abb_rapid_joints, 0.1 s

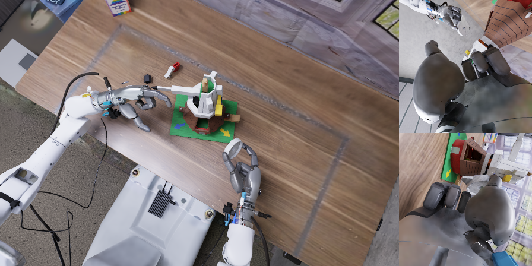R joints -88 -24 4 -128 22 -18 2, 472 -166 164, 43 90 -10, -74 41 52, 67, tips -45 -130 239, -45 -213 240, -13 -152 139, 9 -147 136, 26 -157 126. L joints 53 20 5 -73 -16 -49 -49, 448 78 228, -22 -97 -11, 95 -24 19, 82, tips -45 112 242, -46 210 240, -12 143 142, 9 141 144, 23 151 131. Camera 318 -134 956, 20 11 -97, 48 -88 0
T_ROB_R: MoveAbsJ [-87.8,-23.9,3.9,-128.5,22.4,-18.0,2.1], vmax, fine, tool0;
T_ROB_R: g_MoveTo 66.6;
T_ROB_R: Set_thumb [-44.8,-129.9,239.0];
T_ROB_R: Set_index [-44.8,-212.6,240.3];
T_ROB_R: Set_middle [-13.5,-151.8,139.2];
T_ROB_R: Set_ring [8.7,-147.2,136.1];
T_ROB_R: Set_little [26.3,-157.0,125.7];
T_ROB_L: MoveAbsJ [53.0,20.1,4.9,-73.3,-16.2,-49.2,-49.4], vmax, fine, tool0;
T_ROB_L: g_MoveTo 82.4;
T_ROB_L: Set_thumb [-45.5,112.5,241.6];
T_ROB_L: Set_index [-46.3,209.7,240.4];
T_ROB_L: Set_middle [-11.8,143.5,142.3];
T_ROB_L: Set_ring [9.2,141.4,143.8];
T_ROB_L: Set_little [23.3,151.0,131.4];

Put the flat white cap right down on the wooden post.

T_ROB_R: MoveAbsJ [-88.3,-22.1,1.8,-128.7,22.7,-15.8,1.9], vmax, fine, tool0;
T_ROB_R: g_MoveTo 23.5;
T_ROB_R: Set_thumb [-44.9,-129.7,239.0];
T_ROB_R: Set_index [-44.8,-212.5,240.3];
T_ROB_L: g_MoveTo 85.0;
T_ROB_L: Set_thumb [-45.4,112.6,241.6];
T_ROB_L: Set_index [-46.2,209.5,240.4];
T_ROB_L: Set_middle [-11.9,143.5,142.3];
